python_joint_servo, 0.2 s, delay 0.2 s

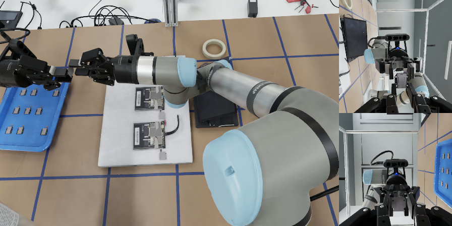R joints 113 -41 80 -220 -29 90, 554 257 300, 10 99 0, -1 0 -100, 34. L joints -59 -119 -83 -157 37 90, 531 286 299, -10 -100 0, -1 0 100, 24. Camera 188 -11 778, 42 4 -91, -2 -100 -5
right.servo_j([1.973, -0.711, 1.400, -3.836, -0.505, 1.573])
right.gripper.move(0.034)
left.servo_j([-1.030, -2.081, -1.452, -2.746, 0.644, 1.564])
left.gripper.move(0.024)

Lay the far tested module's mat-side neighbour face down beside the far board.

right.servo_j([1.984, -0.705, 1.387, -3.826, -0.514, 1.571])
left.gripper.move(0.000)
